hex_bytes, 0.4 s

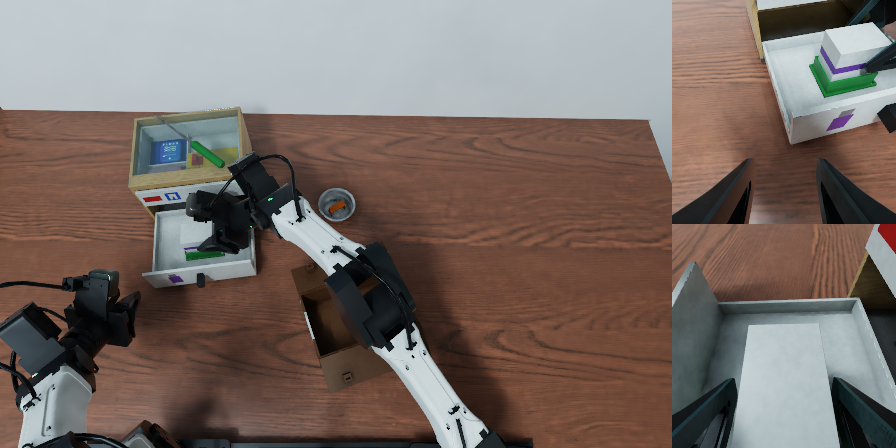R -273 812 394, -85 52 -11, -12 2 99, 62. L -388 778 253, 12 59 80, 99 -1 -14, 39. Camera 879, -1 89 46, 100 1 0

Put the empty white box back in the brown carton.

8008007FB80080080051B8008008008008008008FA
